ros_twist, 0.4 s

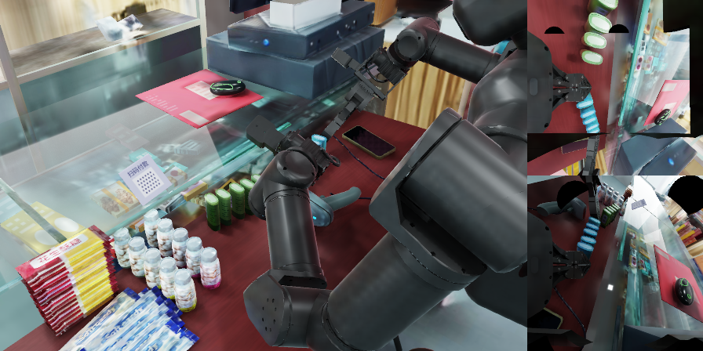R 519 -306 47, 34 57 -74, 39 -81 -44, 0. L 489 -114 49, 49 -44 -75, -9 -88 46, 0. Camera -69 622 694, 53 -63 -57, -76 -65 0

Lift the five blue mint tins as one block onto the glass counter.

right_twist: {linear: {x: -0.002, y: 0.040, z: -0.030}, angular: {x: 0.00, y: 0.00, z: 0.00}}
right_gripper: {position: 0.000}
left_twist: {linear: {x: 0.011, y: -0.036, z: -0.030}, angular: {x: 0.00, y: 0.01, z: 0.00}}
left_gripper: {position: 0.000}
